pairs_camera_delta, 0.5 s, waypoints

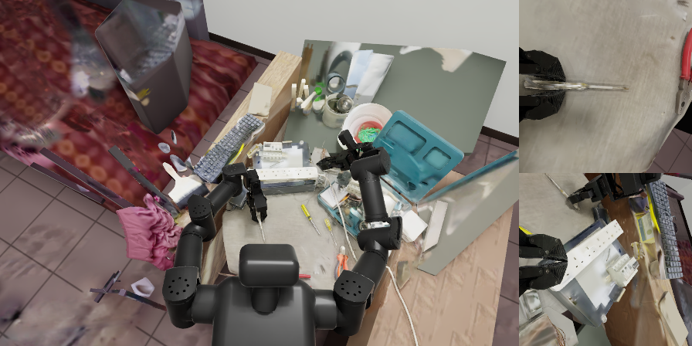R 267 -37 1360, -66 13 74, 54 -61 58, 0. L 0 224 1443, 11 79 60, -96 23 -13, 13. Camera 1384, 0 -50 -87

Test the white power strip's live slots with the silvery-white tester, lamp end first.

R: position x=+0 y=+0 z=+0 rotation rx=+0.0 ry=-0.1 rz=+0.0 | L: position x=-1 y=-1 z=+5 rotation rx=+0.3 ry=-0.5 rz=-0.1 grip=-13
